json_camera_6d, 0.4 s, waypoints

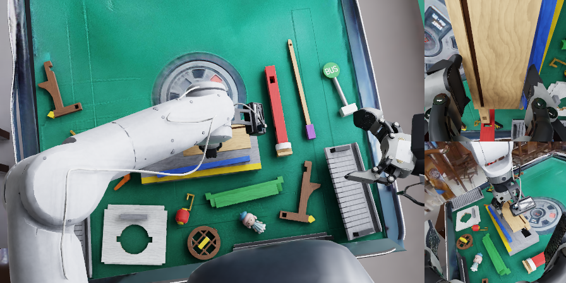R 242 2 828, -97 -23 8, 24 -87 42, 120. L -6 -5 1066, 1 17 98, 12 98 -17, 63. Camera 1147, 0 -17 -98
{"right": {"position": [0.242, 0.002, 0.828], "rotation": [0.026, -0.429, -0.903, 0.244, -0.873, 0.422], "gripper": 0.120}, "left": {"position": [-0.006, -0.005, 1.066], "rotation": [0.992, -0.122, 0.012, 0.122, 0.977, -0.174], "gripper": 0.063}}

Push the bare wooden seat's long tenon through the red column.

{"right": {"position": [0.241, 0.002, 0.827], "rotation": [0.026, -0.429, -0.903, 0.244, -0.873, 0.422], "gripper": 0.120}, "left": {"position": [-0.012, -0.002, 1.063], "rotation": [0.992, -0.126, -0.009, 0.123, 0.980, -0.157], "gripper": 0.022}}
